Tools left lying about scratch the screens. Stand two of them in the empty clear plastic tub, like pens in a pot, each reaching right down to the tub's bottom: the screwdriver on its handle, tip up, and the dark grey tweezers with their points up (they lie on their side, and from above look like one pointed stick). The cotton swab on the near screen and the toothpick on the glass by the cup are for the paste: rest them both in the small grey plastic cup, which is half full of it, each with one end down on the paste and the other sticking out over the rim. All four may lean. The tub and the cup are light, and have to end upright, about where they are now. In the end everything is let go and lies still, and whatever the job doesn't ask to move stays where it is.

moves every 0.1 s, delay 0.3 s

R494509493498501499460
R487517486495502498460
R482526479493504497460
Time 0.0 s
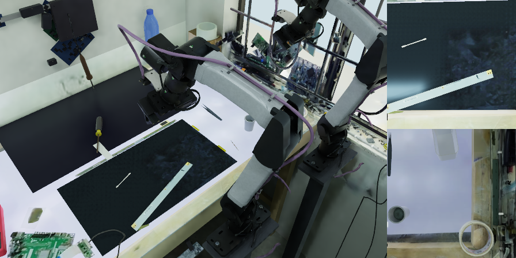C542 R579643517469588535576501565090 L482644432469589534576501565090

R481528476493506497479
R485524481495508497489
R485523482496509497500
R484523482496510497500
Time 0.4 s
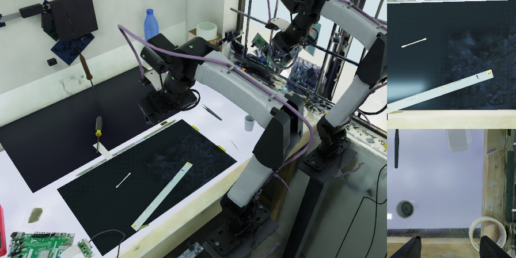C542 R574650512471591529575503566036 L482644432469589534576501565090

R484526481495510497500
R484529481495510497500
R483531481495510496500
R482531481495509496500
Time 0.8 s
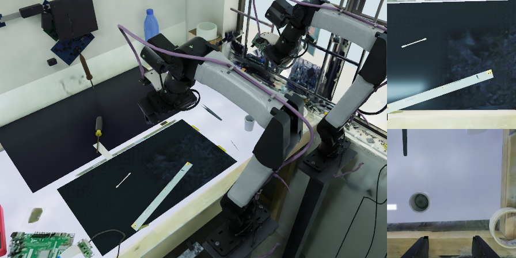C542 R568658505475594523577505564030 L482644432469589534576501565090

R482530480495509496500
R483530480495510496500
R484529479495509496500
R484530478495510496500
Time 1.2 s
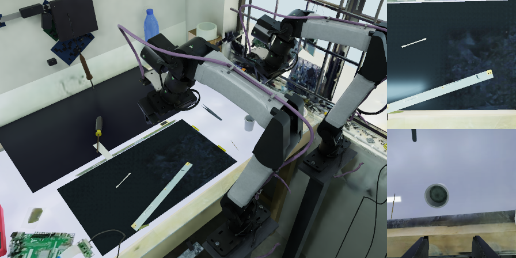C542 R562668497480596518580505560030 L482644432469589534576501565090

R483530477495510495500
R484529477496509495500
R484529476496509495500
R485529474495509495500
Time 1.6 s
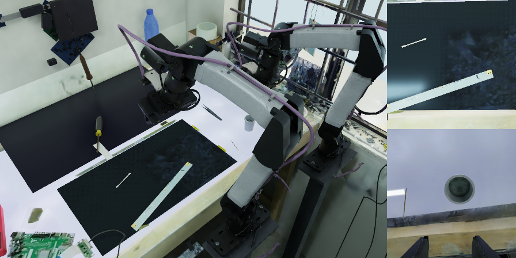C542 R555677489485598512583506555030 L482644432469589534576501565090

R485529474495509495500
R486530473494509495500
R486531473494509495500
R488529474494509495500
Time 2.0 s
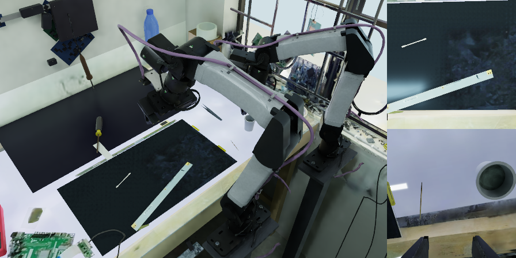C542 R548686481489599508586505551030 L482644432469589534576501565090

R493521481496507496500
R496519486497506497500
R499518489498505497500
R501520490498504496500
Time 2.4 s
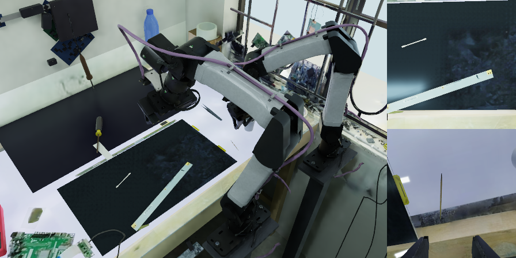C542 R543696473494600503589504545030 L482644432469589534576501565090

R502520490498503496500
R502516492498503497500
R503514493498502497500
R503513493499502496500
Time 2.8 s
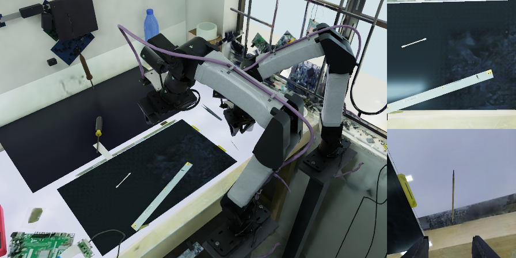C542 R540700470494600501591505542030 L482644432469589534576501565090

R504513493499501496500
R505513493499501496500
R506511494499501496500
R506508496499501496500
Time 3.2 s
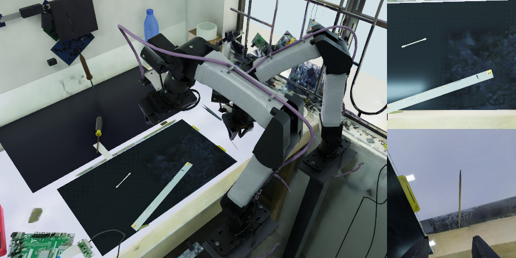C542 R539704469494600500591506540030 L482644432469589534576501565090

R507506496499501496500
R508505497499501496500
R508505497500501495500
R508505497500500495500
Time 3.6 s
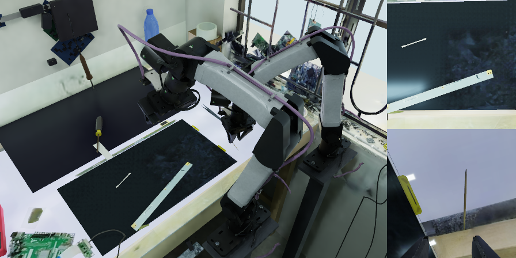C542 R539706468494600500592506540030 L482644432469589534576501565090

R509505497500500495500
R508504498500500495500
R508504498500500496500
R508504498500500496500
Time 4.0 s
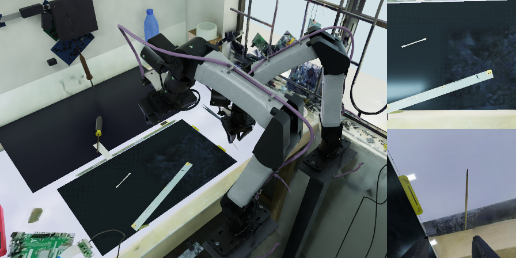C542 R538706467494600499592506539030 L482644432469589534576501565090

R508504498500500496500
R509504498500500495500
R509504498500500495500
R509504498500500495500
R509503498500500496500
R509503498500500496500
R508503498500500496500
R507502499500501496500
R506502499500501497500
R506502499500501497500
R505501499
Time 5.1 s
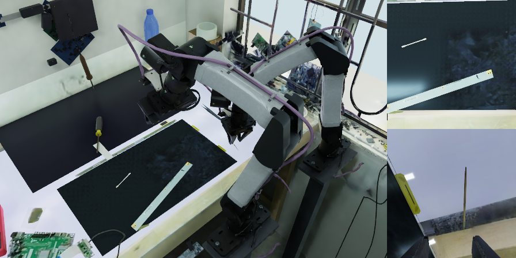C542 R539706467495600499592505540030 L482644432469589534576501565090

R505501499
R505501499
R505501499
R505501500
R504501500
R503501500
R502501500
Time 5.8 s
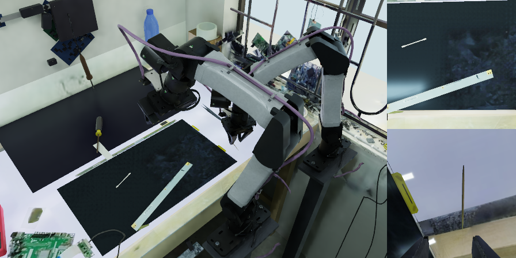C542 R539707467496600499592504539030 L482644432469589534576501565090

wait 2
R502503501
R503506502
R503508503
R502508504
R500508505
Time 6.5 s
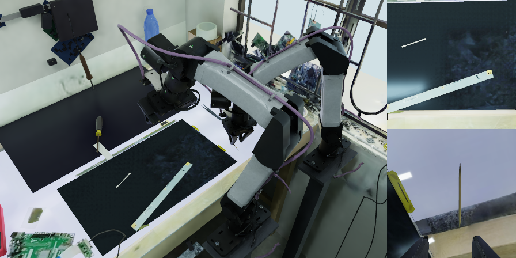C542 R540707467497600499592503539030 L482644432469589534576501565090

R500508505
R500509505
R499507505
R498507505
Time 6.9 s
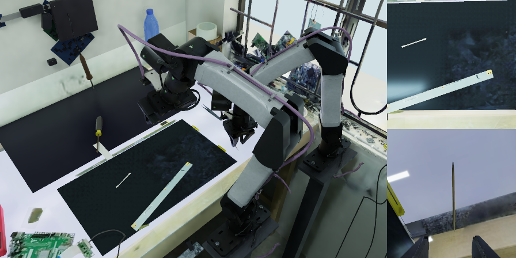C542 R542709467498600499592502539030 L482644432469589534576501565090

R499507506
R500508505501499500500
R500508505
R498507505
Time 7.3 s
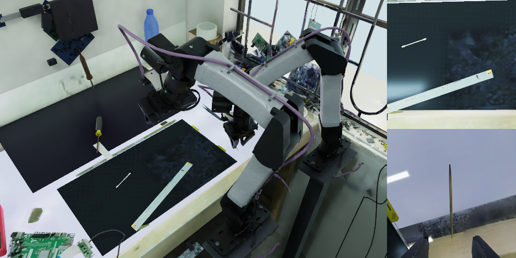C542 R542711467498600499592502539030 L482644432469589534576501565090

R498507505
R498506505
R499507505
R499507505
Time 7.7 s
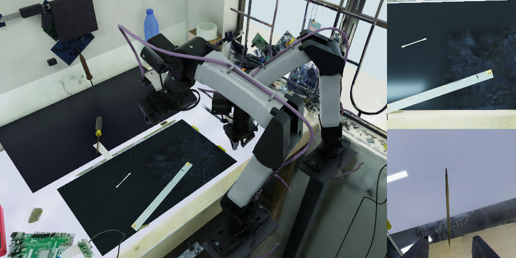C542 R542714467499600499592501538030 L482644432469589534576501565090

R500507504
R500507504
R500500500500500500500
hold
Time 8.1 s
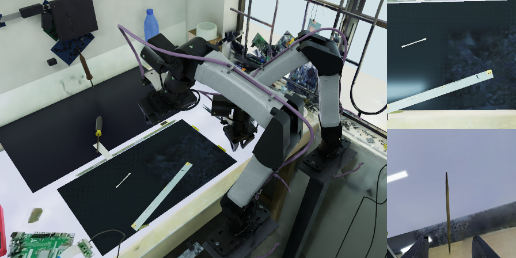C542 R542715467499600499592501539030 L482644432469589534576501565090

R500499501
R500498502
R500497502
R500496502
R500496502
R500499502500500500470
R500502502500500500470
R499502502500500500489
R499502502
R500502502
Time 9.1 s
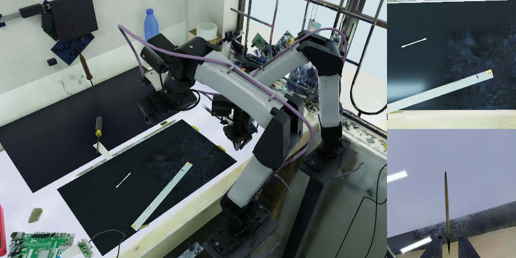C542 R542715467500600499592501539005 L482644432469589534576501565090

R500502502
R500502502
R500502502
R500502502
R499502502
R499502501
R499490502498501500500
R499477503497502500500
R500465507491505501500
R499456511487508502500
R502454513483510504500
R504455511480510504500
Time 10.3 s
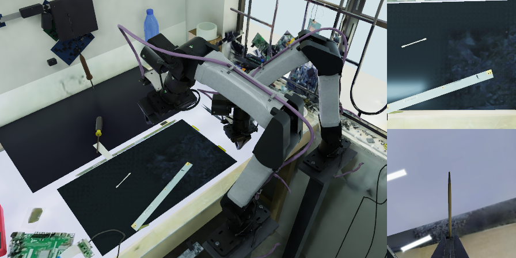C542 R543714467501600497593500537000 L482644432469589534576501565090

R507459508478509505500
R508461506478508505500
R510462506477508506500
R511461506477507507500
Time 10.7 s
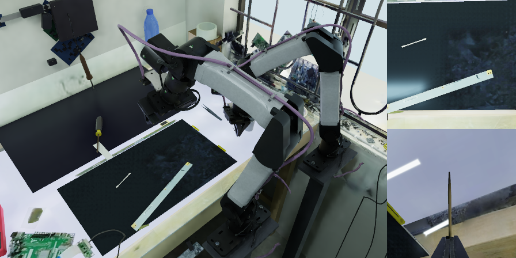C542 R543704475497598483597507523000 L482644432469589534576501565090

R515463506476507506500
R517466505476506505500
R513474499482503504500
R513480498482502503500
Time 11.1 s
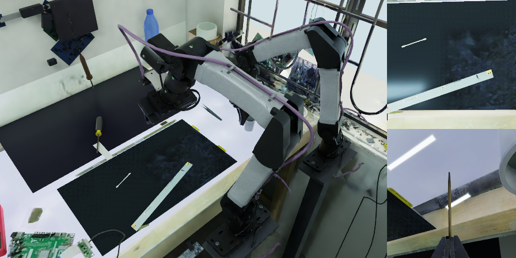C542 R546696480491593463599513508000 L482644432469589534576501565090

R513483498483503502500
R512484501483504502500
R508485500488503502500
R506488498490502503500
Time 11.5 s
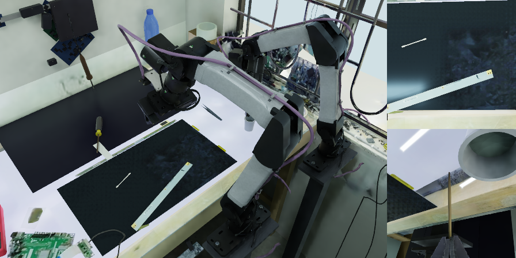C542 R551691484485585449599516499000 L482644432469589534576501565090

R504491498491502503500
R504493499490502503500
R505495501490503502500
R505495501491503502500
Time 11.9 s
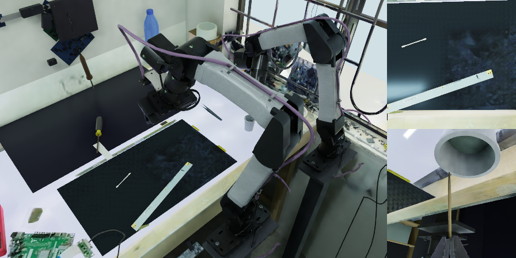C542 R554689486483579442598516493000 L482644432469589534576501565090

R504494500492503502500
R503493498493502502500
R501492497494501502500
R500491495495501502500
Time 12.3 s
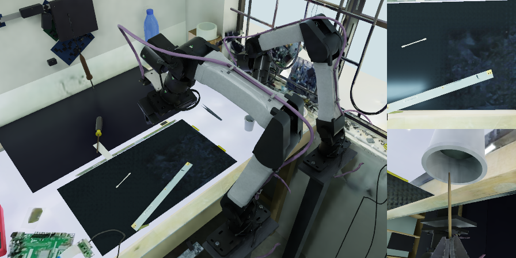C542 R556691488481575437598516489000 L482644432469589534576501565090

R500491495495501502500
R500490495496501502500
R500491496496501501500
R500491495496501501500
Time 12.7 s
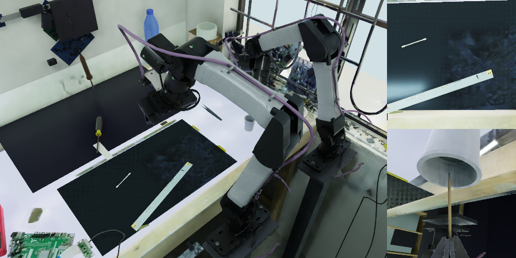C542 R556691488480574436598516487000 L482644432469589534576501565090

R500491495496501501500
R500491495496500501500
R500491495496500501500
R500491495496501501500
R500491496496501501500
R500491496496501501500
R500491496496501501500
R500491496496501501500
R500491496496501501500
R500492497497500501500
R499494498
R499496499
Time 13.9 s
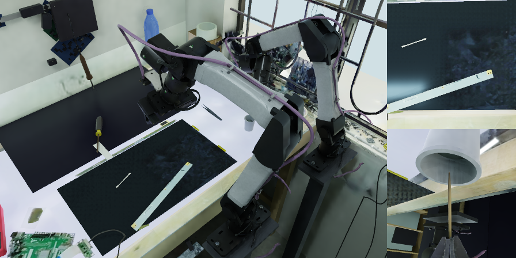C542 R556691488479573435598516487000 L482644432469589534576501565090

R499498499
hold
hold
R500502500
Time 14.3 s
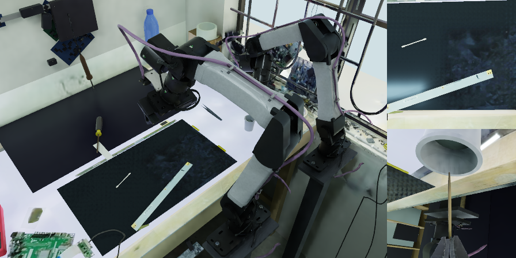C542 R556689487479571433598516486000 L482644432469589534576501565090

R501504501
R503507501
R503508501
R503510501
R502512502
R501512502
R501513503
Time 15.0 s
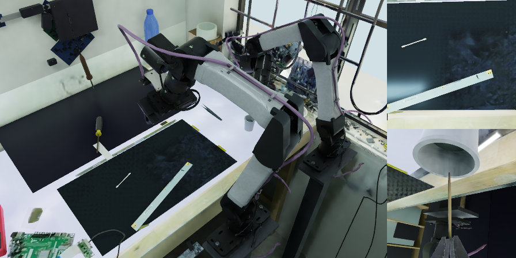C542 R557690487479571433598516486000 L482644432469589534576501565090

R501513502
R501512502
R501513503
R501513503
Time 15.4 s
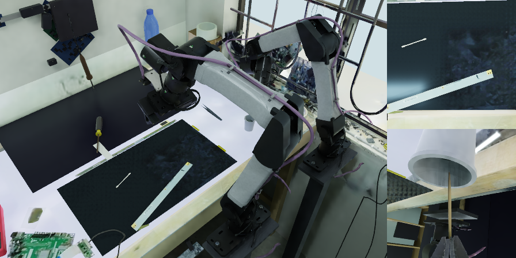C542 R557692488479570432598516486000 L482644432469589534576501565090

R501513503
R502512503
R502513503
R502512502
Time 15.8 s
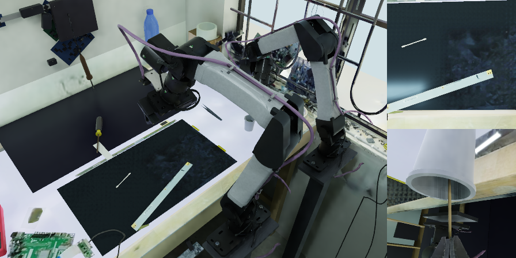C542 R557695488479570432598516486000 L482644432469589534576501565090

R502512501
R502511501
R502510501
R502510501
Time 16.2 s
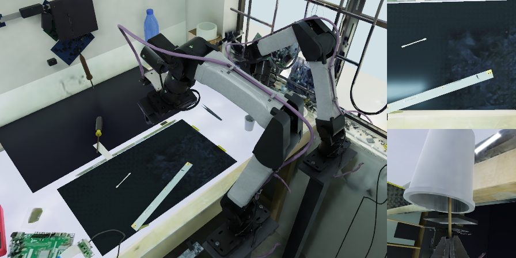C542 R557697489478570432598516486000 L482644432469589534576501565090

R502511501
R502509501
R502508501
R500500500500500500500
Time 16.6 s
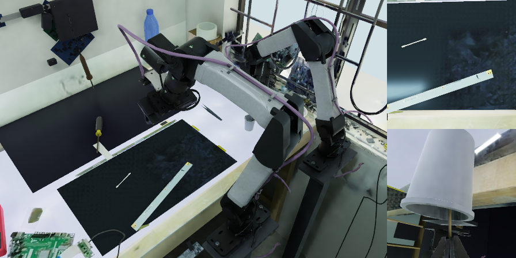C542 R557698489478570432598516486000 L482644432469589534576501565090

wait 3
R500500500500500500528
R500500500500500500528
R500500500500500500518
hold
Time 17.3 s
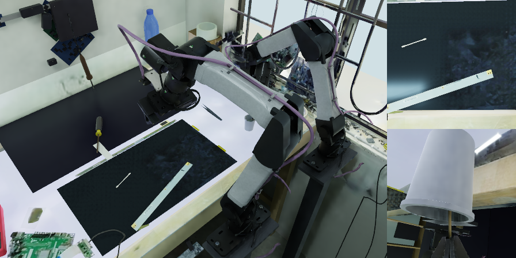C542 R557698489478570432598517486004 L482644432469589534576501565090

hold
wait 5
R500487504501499500511
R499474507502498500511
R495468515507493501505
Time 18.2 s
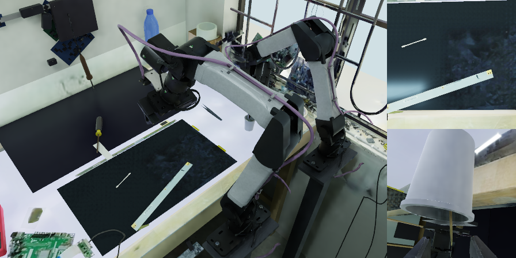C542 R557698489478570432598517486027 L482644432469589534576501565090

R493469519511488500500
R491483520515484499500
R490498520517482498500
R487512518517480497500
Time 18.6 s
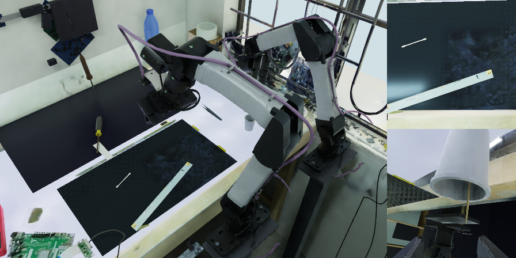C542 R554691493478572435597520489037 L482644432469589534576501565090

R484518522518480497500
R480518526521480499500
R477517529522481500500
R473516530524481502500
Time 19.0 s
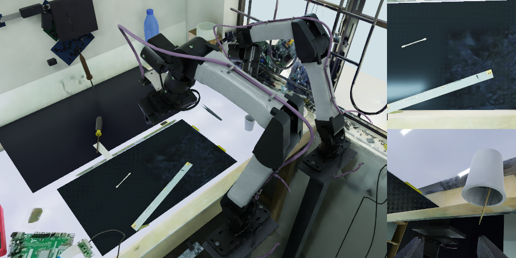C542 R549689500487582444597521508037 L482644432469589534576501565090

R469516532524481502500
R466516532525481502500
R463515532525482503500
R462514531525483503500
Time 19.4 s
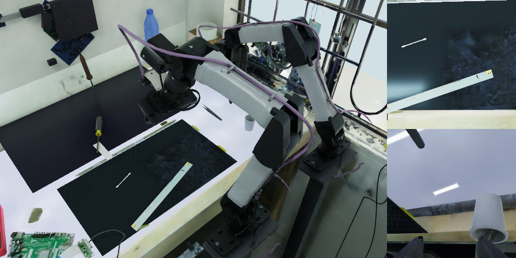C542 R542694506496591458594518529037 L482644432469589534576501565090

R464512529524485503500
R469510526521488503500
R476512522517491503500
R480514519514493502500
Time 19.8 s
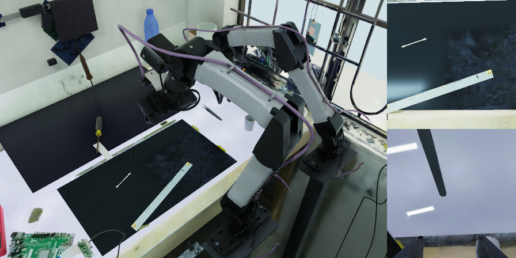C542 R531698513500597476587512549037 L482644432469589534576501565090

R482515517512494503500
R482513515511495503500
R483510513510496503500
R485509511510497503500
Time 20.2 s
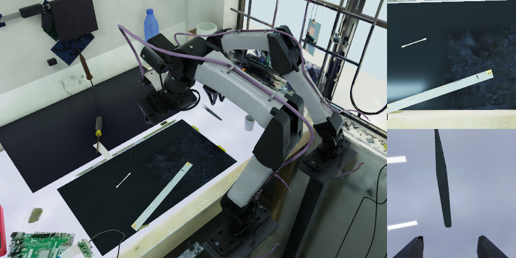C542 R526702516501599487582507557037 L482644432469589534576501565090

R485509511509497503500
R486510510509497503500
R487511510508497502500
R490510508507498501500
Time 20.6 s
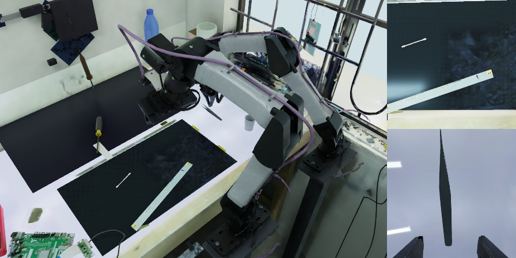C542 R523704518500600492580505560037 L482644432469589534576501565090

R492509507506498501500
R492505506506499501500
R493504506505499501500
R493504506505499501500
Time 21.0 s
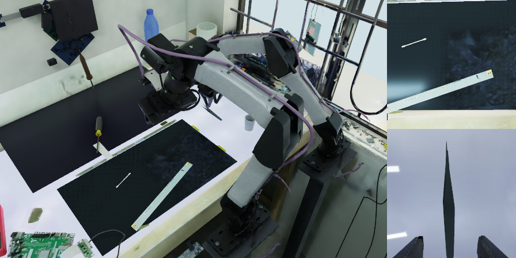C542 R521706519499600495578504562037 L482644432469589534576501565090

R493503506505499501500
R493503506505499501500
R493502506505499502500
R493502506505499502500
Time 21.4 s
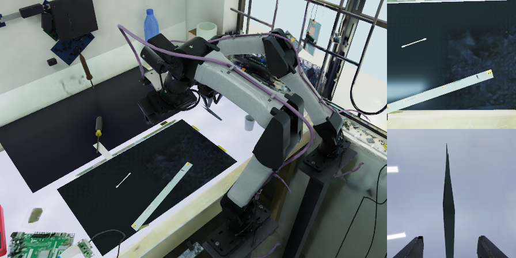C542 R521707519499600495578504562037 L482644432469589534576501565090

R493502506505499502500
R493502505505499502500
R493502505505499501500
R495502504504500501500
R496502504504500501500
R496502504503500501500
R496502504503500501500
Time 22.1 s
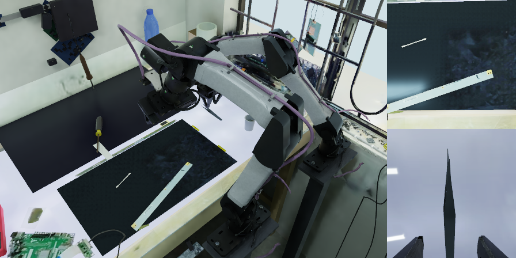C542 R521707520499600497578503563037 L482644432469589534576501565090

R497501503503500501500
R497501503503500501500
R497501503503500501500
R497501503503500501500
R497501503503500501500
R497500503
R497499503
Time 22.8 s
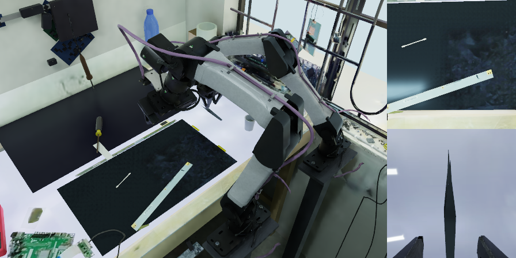C542 R520707520498600497578503563037 L482644432469589534576501565090

R497499502
R497499502
R497499502
R497502503
R497504503
R497507503502500499500
R498510503
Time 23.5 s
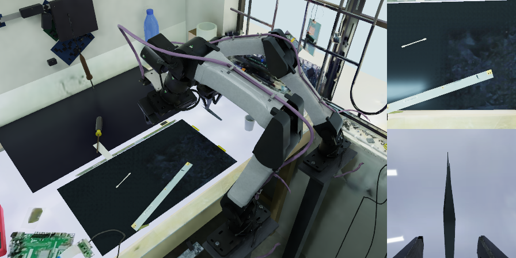C542 R520708520498600498578503563037 L482644432469589534576501565090

R498510503
R497510503
R496509503
R496510503
